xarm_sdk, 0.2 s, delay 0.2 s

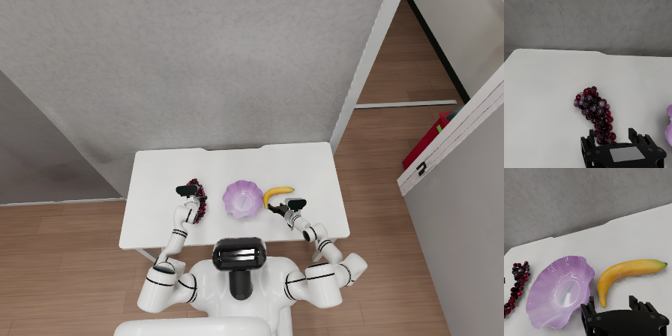R 437 -157 104, 65 40 -65, 18 -91 -37, 63. L 489 247 108, 60 6 -80, 12 -99 1, 63. Camera -126 -43 1468, 50 0 -87, -2 -100 -1
right.set_servo_cartesian([436.9, -156.6, 103.5, -150.1, -41.6, -9.6])
right.set_gripper_position(850)
left.set_servo_cartesian([489.2, 246.9, 107.9, 179.2, -36.8, 7.5])
left.set_gripper_position(850)

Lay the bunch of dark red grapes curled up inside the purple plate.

right.set_servo_cartesian([426.3, -145.3, 90.7, -149.5, -38.0, -12.8])
left.set_servo_cartesian([484.3, 246.9, 102.6, 179.7, -34.3, 9.4])
